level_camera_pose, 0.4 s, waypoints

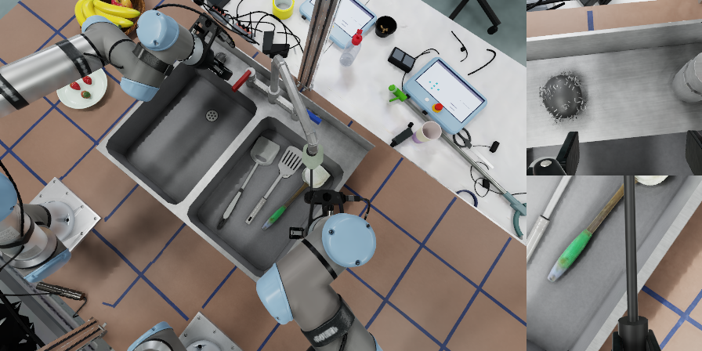R 124 699 -28, 0 100 -1, 100 0 -5, 18. L -139 751 491, 29 90 32, 72 2 -69, 75. Camera 976, -1 98 18, 100 1 0
R531675243500600499600500495018 L465688373529590532572502431075

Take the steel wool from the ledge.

R531675243500600499600500495000 L459698392533594510529500404075
